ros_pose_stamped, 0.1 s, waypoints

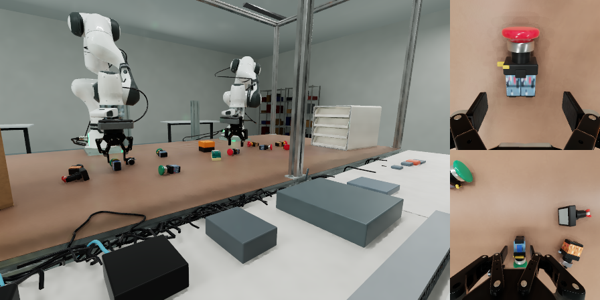R 477 -550 43, -1 1 -100, -5 -100 -1, 59. L 491 96 46, -1 0 -100, -95 -30 1, 83. Camera 1474 -734 245, -78 60 -17, 61 80 1
right_pose: {position: {x: 0.4775, y: -0.5497, z: 0.0425}, orientation: {x: -1.000, y: 0.027, z: 0.003, w: 0.007}}
right_gripper: {position: 0.0585}
left_pose: {position: {x: 0.4914, y: 0.0960, z: 0.0463}, orientation: {x: 0.808, y: -0.590, z: -0.005, w: 0.003}}
left_gripper: {position: 0.0834}

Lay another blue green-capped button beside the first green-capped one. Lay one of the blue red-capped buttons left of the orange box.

right_pose: {position: {x: 0.4829, y: -0.5508, z: 0.0279}, orientation: {x: -1.000, y: 0.018, z: 0.001, w: 0.003}}
right_gripper: {position: 0.0581}
left_pose: {position: {x: 0.5034, y: 0.0878, z: 0.0310}, orientation: {x: 0.799, y: -0.602, z: 0.001, w: -0.001}}
left_gripper: {position: 0.0840}
